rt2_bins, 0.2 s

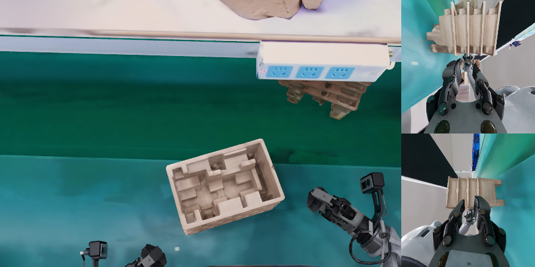R 367 -237 147, 60 80 0, 0 0 -100, 20. L 222 122 152, 71 -70 0, 0 0 100, 20. Camera 190 25 1034, 34 1 -94, 3 -100 0

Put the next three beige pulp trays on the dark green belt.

0 121 132 129 128 128 138 210 128 128 128 128 128 128 210
